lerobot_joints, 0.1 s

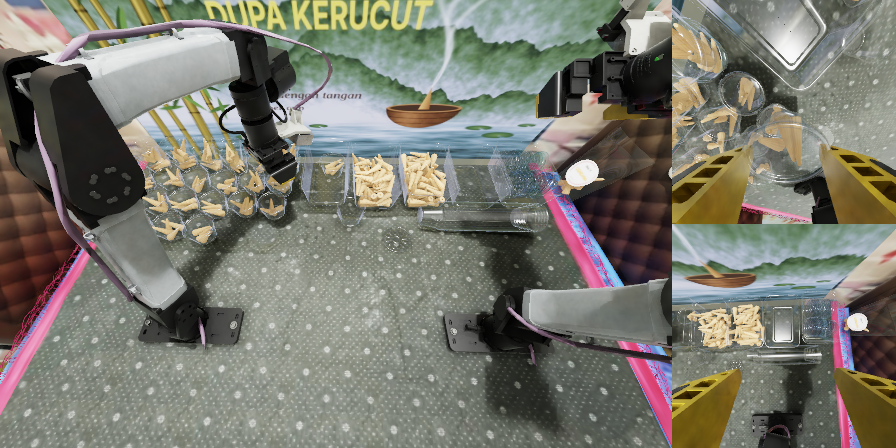R joints -14 76 98 -82 -6 -11, 275 -356 317, 50 -1 -86, -2 -100 0, 94. L joints -25 107 96 -81 4 23, 301 156 147, -7 -4 -100, -75 -66 8, 65. Camera -82 5 557, 52 2 -85, 3 -100 -1
{"right_j1.pos": -13.5, "right_j2.pos": 76.1, "right_j3.pos": 98.0, "right_j4.pos": -82.3, "right_j5.pos": -6.2, "right_j6.pos": -10.8, "right_grip.pos": 100, "left_j1.pos": -25.2, "left_j2.pos": 106.9, "left_j3.pos": 95.8, "left_j4.pos": -81.5, "left_j5.pos": 3.8, "left_j6.pos": 23.4, "left_grip.pos": 69}

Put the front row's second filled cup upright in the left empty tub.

{"right_j1.pos": -13.5, "right_j2.pos": 76.1, "right_j3.pos": 98.0, "right_j4.pos": -82.3, "right_j5.pos": -6.2, "right_j6.pos": -10.8, "right_grip.pos": 100, "left_j1.pos": -29.8, "left_j2.pos": 120.9, "left_j3.pos": 116.6, "left_j4.pos": -88.7, "left_j5.pos": 6.0, "left_j6.pos": 21.4, "left_grip.pos": 63}
